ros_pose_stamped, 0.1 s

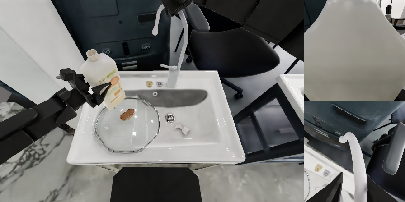R 762 -46 306, 56 9 -82, 53 -80 28, 34. L 524 200 198, 77 -63 -7, -64 -77 1, 60. Base. Camera 217 26 568, 51 0 -86, 0 -100 0
right_pose: {position: {x: 0.7616, y: -0.0465, z: 0.3057}, orientation: {x: 0.902, y: 0.313, z: 0.294, w: 0.052}}
right_gripper: {position: 0.0340}
left_pose: {position: {x: 0.5238, y: 0.1999, z: 0.1979}, orientation: {x: 0.690, y: -0.245, z: 0.640, w: 0.233}}
left_gripper: {position: 0.0603}
base: {forward: 0.0000, left: 0.0000, turn_left: 0.000}

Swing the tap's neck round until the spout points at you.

right_pose: {position: {x: 0.7536, y: -0.0340, z: 0.3057}, orientation: {x: 0.868, y: 0.395, z: 0.290, w: 0.078}}
right_gripper: {position: 0.0343}
left_pose: {position: {x: 0.5238, y: 0.2000, z: 0.1978}, orientation: {x: 0.691, y: -0.244, z: 0.640, w: 0.233}}
left_gripper: {position: 0.0195}
